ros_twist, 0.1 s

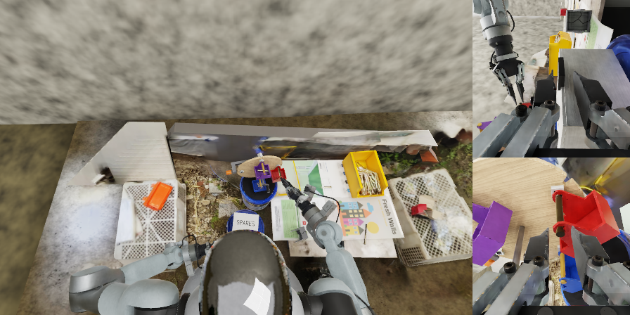R 471 -191 199, 84 47 -27, 10 -63 -77, 19. L 226 14 90, 23 -97 1, 1 -1 -100, 17. Camera 59 8 1267, 44 1 -90, -1 -100 -2

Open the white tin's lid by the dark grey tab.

right_twist: {linear: {x: 0.000, y: 0.000, z: 0.000}, angular: {x: 0.00, y: 0.00, z: 0.00}}
right_gripper: {position: 0.020}
left_twist: {linear: {x: 0.013, y: -0.045, z: 0.000}, angular: {x: 0.00, y: 0.00, z: 0.00}}
left_gripper: {position: 0.018}
